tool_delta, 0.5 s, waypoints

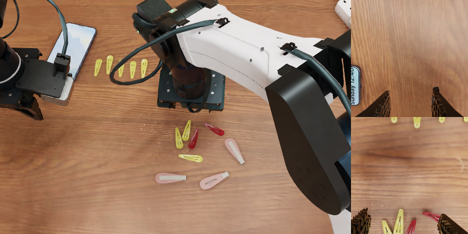R -4 652 347, 3 99 11, 99 -1 -10, 63. L -270 601 325, 16 99 -4, -18 -1 -98, 36. Camera 699, -5 90 44, 100 6 0

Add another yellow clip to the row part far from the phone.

R429501484504499510501 L500500500500500500499
